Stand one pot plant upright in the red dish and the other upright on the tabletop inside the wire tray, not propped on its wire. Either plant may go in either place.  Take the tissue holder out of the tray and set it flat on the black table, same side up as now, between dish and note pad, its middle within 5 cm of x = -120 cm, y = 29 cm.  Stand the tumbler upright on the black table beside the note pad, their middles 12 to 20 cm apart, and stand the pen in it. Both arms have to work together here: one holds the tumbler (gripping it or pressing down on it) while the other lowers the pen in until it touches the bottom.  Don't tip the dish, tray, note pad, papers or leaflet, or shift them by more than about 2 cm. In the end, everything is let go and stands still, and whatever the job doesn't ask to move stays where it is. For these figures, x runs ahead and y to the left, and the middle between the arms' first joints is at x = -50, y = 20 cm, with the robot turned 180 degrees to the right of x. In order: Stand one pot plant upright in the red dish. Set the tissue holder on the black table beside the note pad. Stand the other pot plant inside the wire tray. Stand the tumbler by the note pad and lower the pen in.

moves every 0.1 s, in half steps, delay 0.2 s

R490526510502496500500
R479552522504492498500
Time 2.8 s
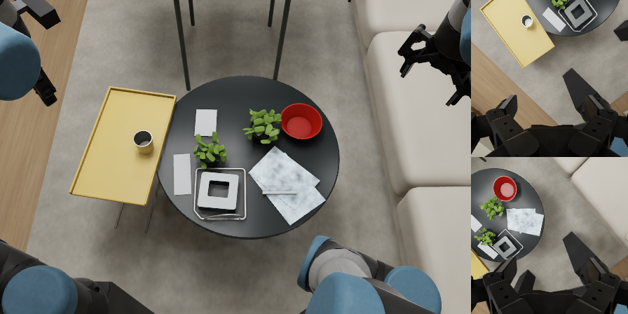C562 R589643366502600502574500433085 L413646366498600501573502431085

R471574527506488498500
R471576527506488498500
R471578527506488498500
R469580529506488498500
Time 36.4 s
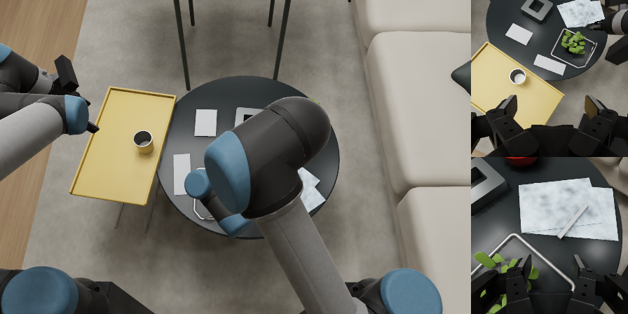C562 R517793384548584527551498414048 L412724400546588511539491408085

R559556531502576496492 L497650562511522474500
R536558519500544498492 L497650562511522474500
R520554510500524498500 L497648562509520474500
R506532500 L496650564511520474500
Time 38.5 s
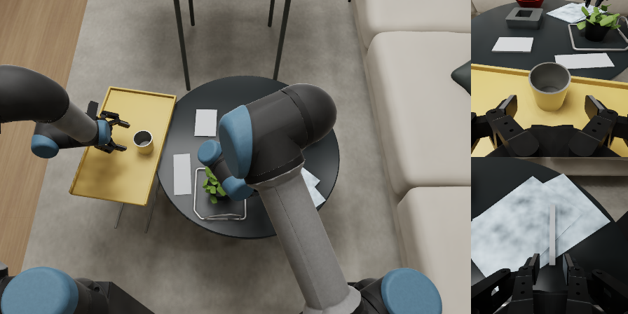C562 R531810390558582501502500400030 L415801432582557501501500400085

R524528499 L550534501
R516522498 L544530499
R516522498 L540528499
R510512498 L526516501
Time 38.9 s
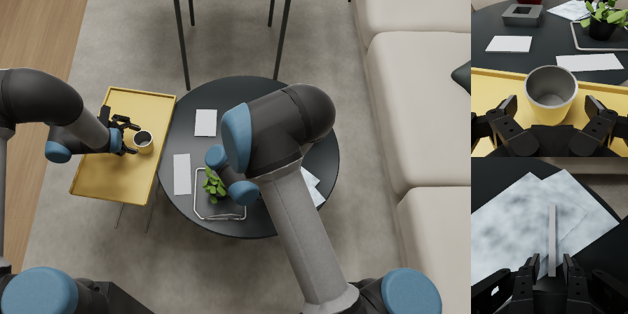C562 R535816390558582501502499400030 L423807433582557501501500400085

R506504500 L512508500
hold
hold
hold
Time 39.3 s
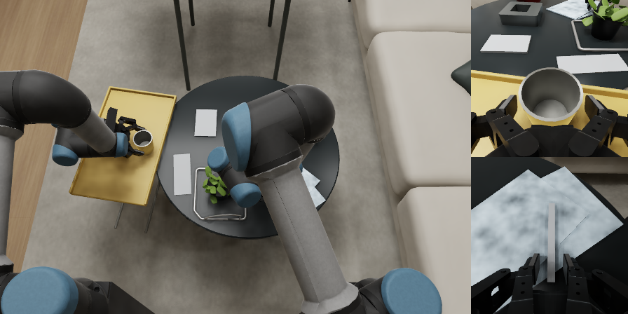C562 R537818390558582501502499400030 L426809433582557501501500400085

R500500500502500500470 L502500500498502500460
R500500500502500500470 L502500500498502500460
R500500500500500500472 L502500500500502500460
R500498498500500500487 L502498502502500500460
R500498498500500500491 L502498502502500500460
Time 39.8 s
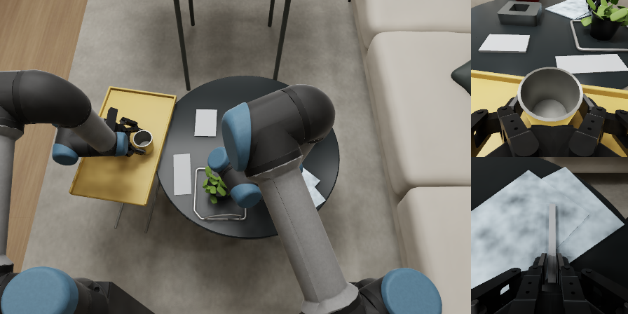C562 R537818390558582501502500400009 L426810432582557500500499400061

R500498500500500500491 L502498500500500500460
R498482500500500500491 L502488498500500500460
R498466500 L502478498
R498432502 L502456500
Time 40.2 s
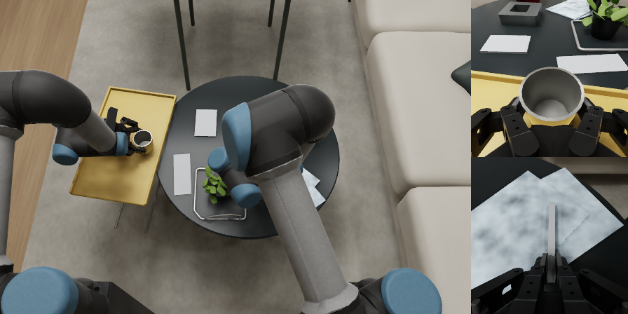C562 R537817389558582501502500400009 L426809433582557500500500400061

R498412502 L502444502
R498414502 L502444502
R498434502 L502456502
R498466502 L502476500
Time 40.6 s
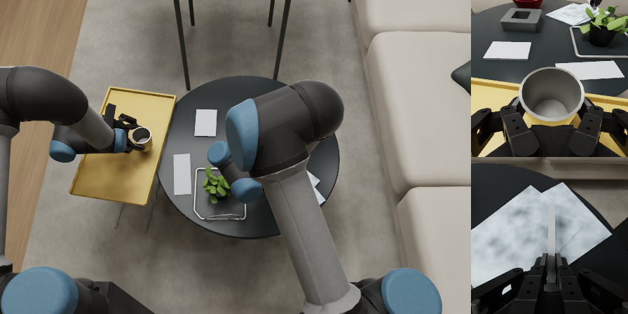C562 R537804389558582501502500400009 L426801432582557500500500400061

R498482502 L502486500
R498496502 L502496500
R498496502 L502496502
R498496502 L502496502
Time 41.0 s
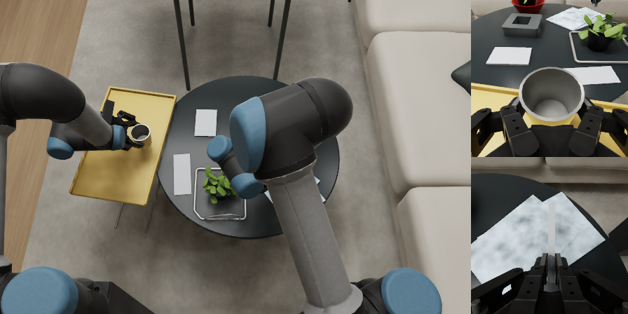C562 R537800390558582501502500400009 L426798432582557500500500400061

R498496502 L502496502
R498496502 L502496502
L502496502
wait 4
R496488504500500508491 L522498499
R492478506502502516491 L544500497
R484452516503504532491 L576500496
R477438521503504544491 L590504494
R467426531503506554491 L618504491
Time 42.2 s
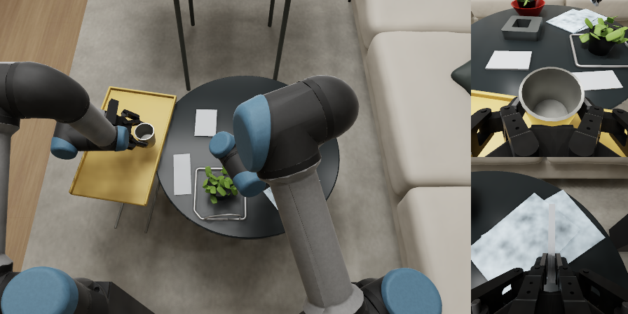C562 R535797391550586501501501400009 L433798433582557501500500400061

R463430535505506556491 L634506489
R455438543505506558491 L648506487
R451448549505506558491 L648508487
R443460557505506558491 L648508489
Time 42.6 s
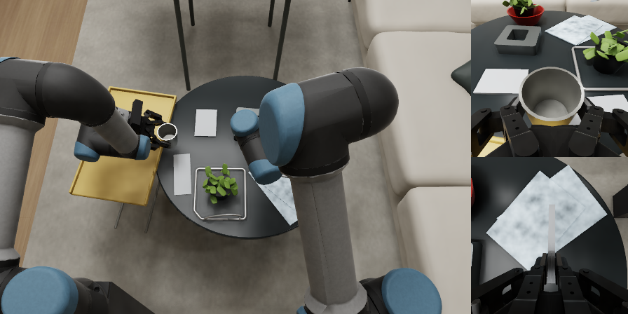C562 R529784397518598502496503400009 L456797432582557500500501400061

R439470561505506556491 L648508489
R436476565505506556491 L648510491
R436478567505506556491 L648510491
R436480567505506556491 L606544494
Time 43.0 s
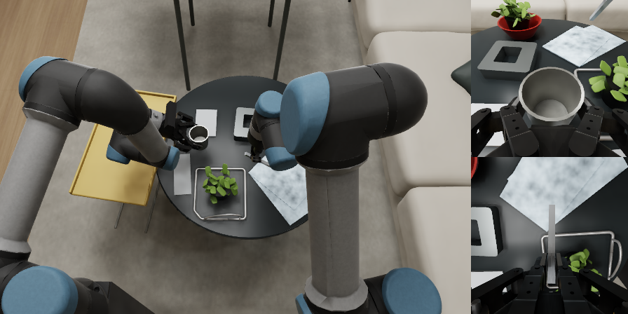C562 R517777407483598505492504400009 L483797430582557500500500400061

R436480567505506556491 L566576494
R436482565503506554491 L520586496
R436482565503506554491 L508570496
R441492561503506552491 L496548498
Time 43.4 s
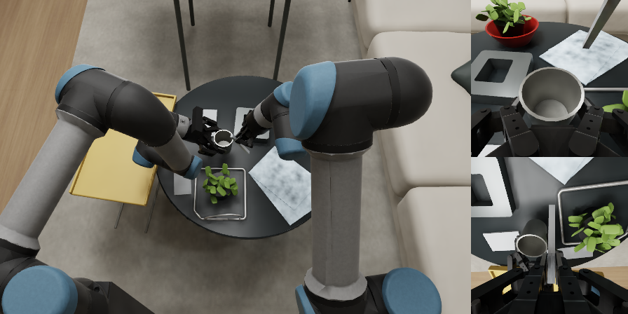C562 R505773419450586509487503401009 L499807430582557500500500400061

R445500559503506552491 L496538498
R465524537501504534491 L496522498
R482540520502502518491 L496512498
R498534504 L496506498
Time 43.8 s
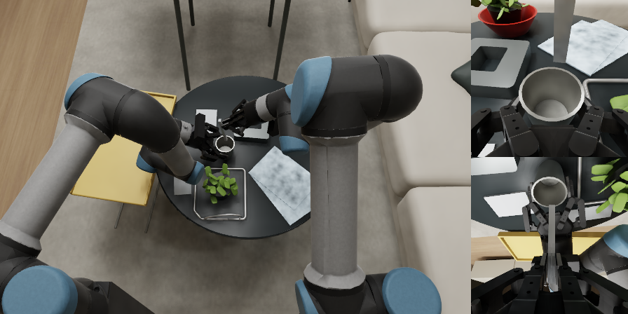C562 R495771430426566513483500401009 L499813430582557500500500400061

R500518502 L496506500
R502506500 L496506500
R502506500 L496506500
R502504500 L496506498
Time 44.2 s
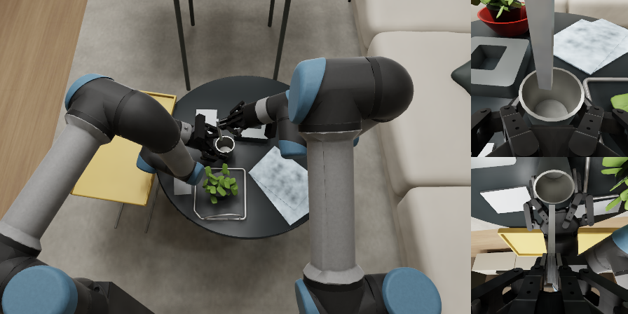C562 R495775430425565513483500402009 L498813430582557500500500400061

R502504500 L496506498
R502504500 L498506498
R502504500 L496504500
R502504500 L496504500
R502504498 L498504500
hold
hold
L498504498
L498504498
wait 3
R498518498
R498534496
R498556496
R498564498
R498570500
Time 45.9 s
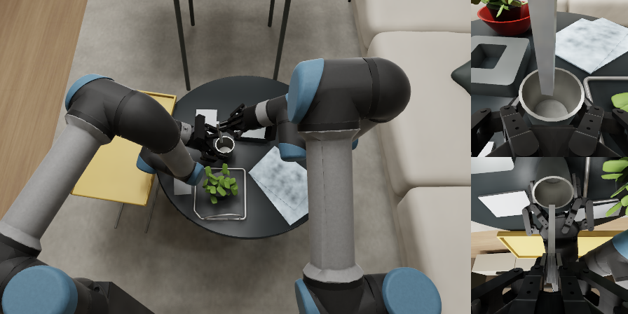C562 R495781429425565513483500402009 L498813430582557500500500400061

R498570500
R498556500
R498544500
R498524502
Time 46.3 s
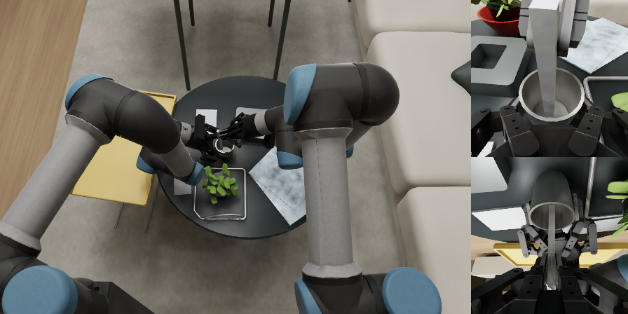C562 R495793429425565513483500402009 L498813429582557500500500400061

R498518502
R498510502
R498510500
R498508500
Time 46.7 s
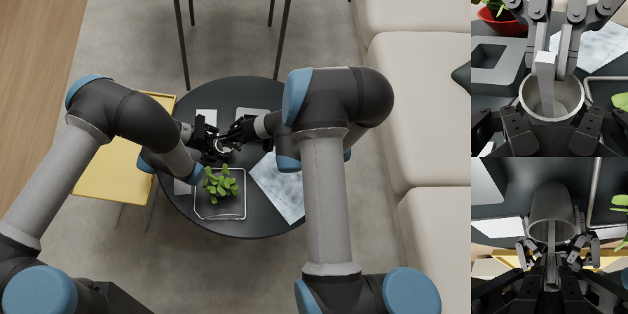C562 R495797429425565513483500402009 L498813429582557500500500400061

R498510502
R500508500
R500508500
R500508496
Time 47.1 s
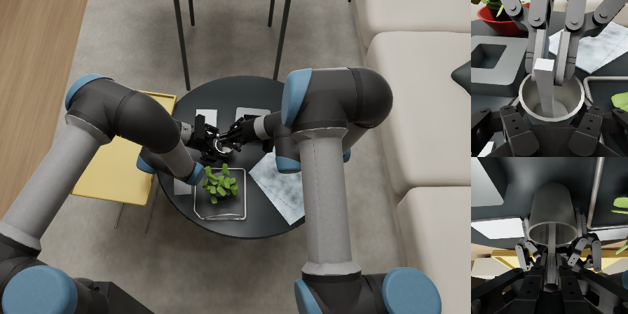C562 R494797430425565514483501402009 L498813430582557500500500400061

R500508498
R502508498
R502508498
R502508496
R502506496
R502506498
R500508498
R502506498
R502506498
R502506496
R502506498498500498537
R502506498498500498537
R502506498498500498537
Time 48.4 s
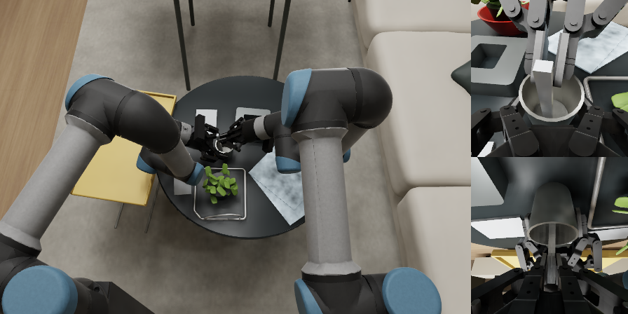C562 R494797430425565514483501401009 L498813430582557500500500400061

R500504500498500498526
R500504500498500498514
hold
hold
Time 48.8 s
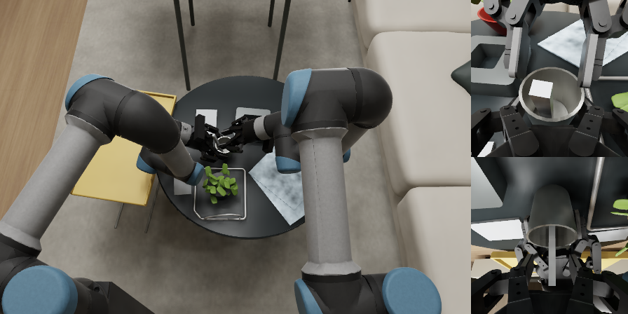C562 R495798429426566513483500401047 L498813430582557500500500400061

hold
R510488498 L498502500498500500524
R522478497 L498500500498500500524
R540458495 L498500500500500502524
